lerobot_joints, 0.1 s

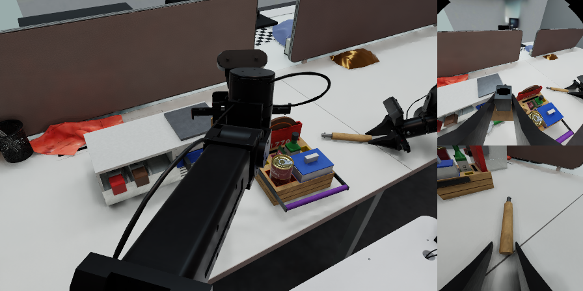R joints -45 126 73 -53 -64 -110, 344 -414 18, 50 75 -42, 83 -56 -1, 37. L joints -43 67 56 -2 -19 -2, 340 77 300, 87 -40 -27, -42 -91 0, 26. Camera -113 349 631, 68 -35 -65, -45 -89 0
{"right_j1.pos": -44.8, "right_j2.pos": 126.4, "right_j3.pos": 72.5, "right_j4.pos": -53.4, "right_j5.pos": -63.9, "right_j6.pos": -110.2, "right_grip.pos": 42, "left_j1.pos": -43.0, "left_j2.pos": 66.9, "left_j3.pos": 56.4, "left_j4.pos": -2.5, "left_j5.pos": -19.4, "left_j6.pos": -1.7, "left_grip.pos": 29}

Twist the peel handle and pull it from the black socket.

{"right_j1.pos": -43.5, "right_j2.pos": 119.4, "right_j3.pos": 71.8, "right_j4.pos": -53.3, "right_j5.pos": -58.6, "right_j6.pos": -103.7, "right_grip.pos": 44, "left_j1.pos": -43.0, "left_j2.pos": 66.9, "left_j3.pos": 56.4, "left_j4.pos": -2.5, "left_j5.pos": -19.4, "left_j6.pos": -1.7, "left_grip.pos": 0}
